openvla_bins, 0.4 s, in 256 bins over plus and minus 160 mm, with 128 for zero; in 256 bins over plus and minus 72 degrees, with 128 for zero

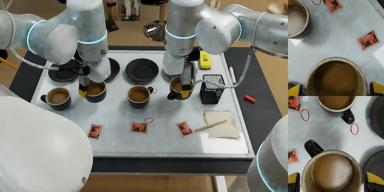R 152 -37 985, -1 64 77, -13 -76 64, 97. L -199 -27 969, -1 64 77, -66 57 -49, 97. Camera 831, 1 -64 -77

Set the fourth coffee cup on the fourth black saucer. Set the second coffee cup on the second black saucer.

128 128 128 128 128 128 106 128 127 129 128 128 128 107
